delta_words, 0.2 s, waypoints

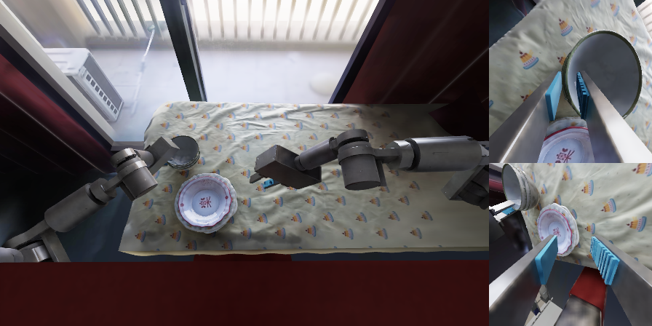R 52 580 243, -50 86 8, 85 51 -14, 40. L -271 665 358, -4 89 46, 71 -30 64, 18. Base. Head 0 62. Camera 767, 1 89 46, 100 -1 0

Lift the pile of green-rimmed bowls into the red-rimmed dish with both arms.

R right 0 tipaway 0 open 1 L up 13 near 5 tipaway 0 open 21 B500500500 E500499
